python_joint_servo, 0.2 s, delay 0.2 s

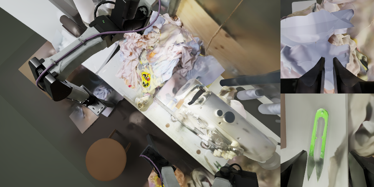R joints -45 88 45 -9 33 34, 191 -576 60, -3 -75 -66, -100 2 1, 56. L joints -4 92 85 -23 1 1, 474 238 260, 87 -8 -49, -9 -100 0, 11. Camera 150 7 806, 11 8 -99, 65 -76 1
right.servo_j([-0.789, 1.542, 0.783, -0.149, 0.583, 0.594])
right.gripper.move(0.056)
left.servo_j([-0.070, 1.608, 1.488, -0.393, 0.020, 0.012])
left.gripper.move(0.011)

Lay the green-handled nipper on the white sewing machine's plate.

right.servo_j([-0.781, 1.601, 0.786, -0.083, 0.570, 0.582])
right.gripper.move(0.055)
left.gripper.move(0.000)
